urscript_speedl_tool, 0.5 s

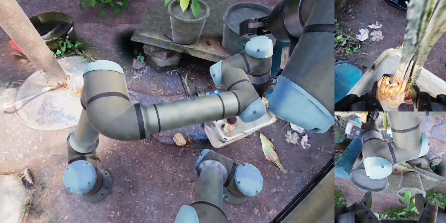R 237 303 405, 7 70 71, -99 13 -3, 73. L 404 691 440, 39 92 -8, -50 14 -86, 52. Camera 986, 1 87 50, 100 -2 0

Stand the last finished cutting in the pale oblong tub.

speedl(in_tool([0.000, 0.000, 0.000, 0.00, 0.00, 0.00]), a=5) # right
rq_move(42) # right
speedl(in_tool([-0.014, 0.006, 0.043, 0.01, 0.00, 0.00]), a=5) # left
rq_move(219) # left
